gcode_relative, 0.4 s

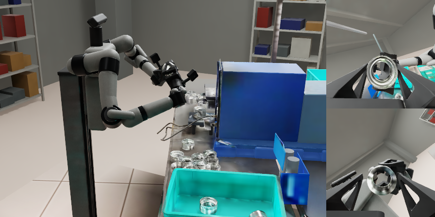R 347 -3 425, -28 84 47, 35 55 -76, 89. L 328 16 429, 26 -85 45, -76 -47 -45, 68. Camera 499 -1749 869, -10 93 -34, 99 11 0

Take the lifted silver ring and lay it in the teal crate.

T1 G91 G1 X-6.0 Y6.2 Z1.1 A0.2 B0.3 C1.2 S87.3
T2 G91 G1 X0.0 Y0.0 Z0.0 A0.0 B0.0 C0.0 S49.9
